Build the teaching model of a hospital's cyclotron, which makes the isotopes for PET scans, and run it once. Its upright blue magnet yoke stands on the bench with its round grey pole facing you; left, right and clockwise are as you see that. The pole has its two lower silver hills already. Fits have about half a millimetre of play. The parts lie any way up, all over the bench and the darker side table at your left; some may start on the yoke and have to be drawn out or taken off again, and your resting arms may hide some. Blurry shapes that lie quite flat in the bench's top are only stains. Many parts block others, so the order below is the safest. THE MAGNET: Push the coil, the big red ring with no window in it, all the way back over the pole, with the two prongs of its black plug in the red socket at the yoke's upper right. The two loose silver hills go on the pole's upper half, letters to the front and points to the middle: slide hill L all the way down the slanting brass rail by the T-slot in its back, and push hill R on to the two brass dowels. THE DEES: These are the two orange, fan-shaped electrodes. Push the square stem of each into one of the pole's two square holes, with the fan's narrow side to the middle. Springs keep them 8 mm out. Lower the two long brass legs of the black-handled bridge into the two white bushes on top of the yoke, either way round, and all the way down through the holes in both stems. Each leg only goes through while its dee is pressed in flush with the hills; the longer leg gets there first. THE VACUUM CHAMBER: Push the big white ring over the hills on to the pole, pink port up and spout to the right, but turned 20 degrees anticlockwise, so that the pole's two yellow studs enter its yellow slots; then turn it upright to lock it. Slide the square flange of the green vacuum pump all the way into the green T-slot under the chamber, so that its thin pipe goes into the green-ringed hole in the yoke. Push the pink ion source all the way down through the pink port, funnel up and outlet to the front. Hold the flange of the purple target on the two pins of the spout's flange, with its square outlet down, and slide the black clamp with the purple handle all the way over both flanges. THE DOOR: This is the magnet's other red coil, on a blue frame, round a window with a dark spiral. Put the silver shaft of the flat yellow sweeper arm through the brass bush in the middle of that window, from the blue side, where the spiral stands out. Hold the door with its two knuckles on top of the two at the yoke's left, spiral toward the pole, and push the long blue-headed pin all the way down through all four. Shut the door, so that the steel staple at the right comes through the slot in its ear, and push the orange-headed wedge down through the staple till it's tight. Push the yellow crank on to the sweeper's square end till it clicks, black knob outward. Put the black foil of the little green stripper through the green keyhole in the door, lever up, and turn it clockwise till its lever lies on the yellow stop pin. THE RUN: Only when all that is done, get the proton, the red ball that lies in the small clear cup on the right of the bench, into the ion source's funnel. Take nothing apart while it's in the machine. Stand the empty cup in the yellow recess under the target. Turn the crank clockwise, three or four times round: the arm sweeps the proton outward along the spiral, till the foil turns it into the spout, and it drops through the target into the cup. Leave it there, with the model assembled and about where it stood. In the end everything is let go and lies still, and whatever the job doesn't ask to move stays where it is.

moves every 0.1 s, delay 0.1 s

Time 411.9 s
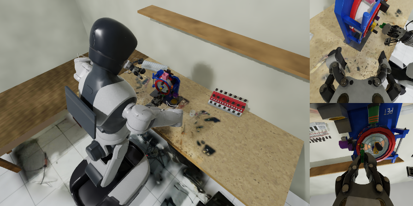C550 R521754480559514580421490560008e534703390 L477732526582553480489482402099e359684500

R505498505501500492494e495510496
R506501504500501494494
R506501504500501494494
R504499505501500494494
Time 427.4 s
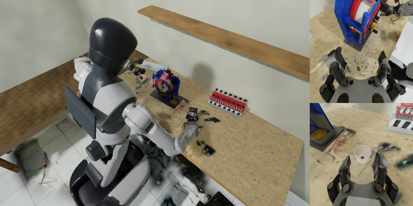C550 R585778455520531593598498479070e531714347 L477732526582553480489482402099e359684500

R502501507
R502501507
R501501506
R501501503501500500494
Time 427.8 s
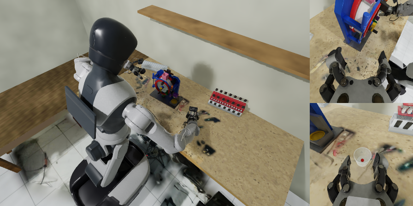C550 R586779457520531593598498479070e531714350 L477732526582553480489482402099e359684500

R500500501501499500494
R501500500500500500488
R501500501500500500488
R501499501500500500488
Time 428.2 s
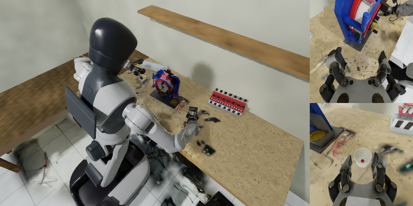C550 R586779458520530593598498480059e531715352 L477732526582553480489482402099e359684500

R501499500500500500488
R500500499500500500488
R500500500500500500488
R500500500500500500488
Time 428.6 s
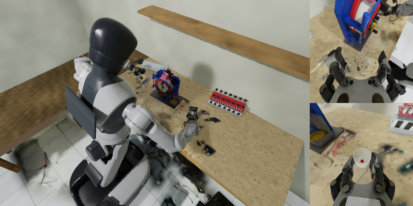C550 R586779458520530593598498480047e531715352 L477732526582553480489482402099e359684500

R500500500500500500494
R500500500500500500494
R500500500500500500494
R500500500500500500504
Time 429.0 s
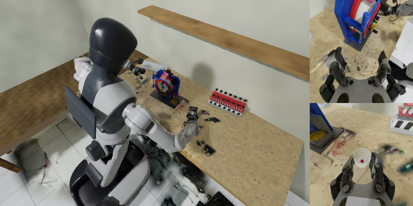C550 R586779458520530593598498480047e531714351 L477732526582553480489482402099e359684500

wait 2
R500486500
R500471500
R501463500499498498500
R500464500498495496500
R497465505496491492500
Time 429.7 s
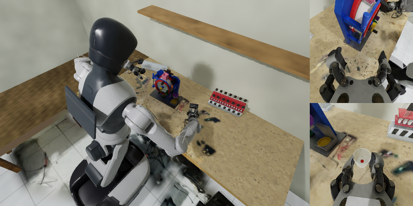C550 R585769458518532593598497482047e533711345 L477732526582553480489482402099e359684500

R494466510495488489500
R490468515495488488500
R487471517495490487500
R484473519495491487500
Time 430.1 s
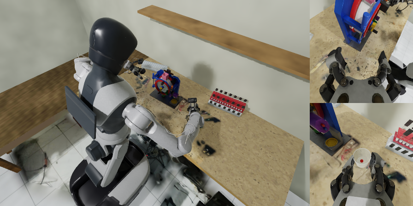C550 R582757462509537592598482498047e538705343 L477732526582553480489482402099e359684500

R483473520496492488500
R483474521497492488500e509488505
R482475521497493488500e509489506
R482476520496494489500
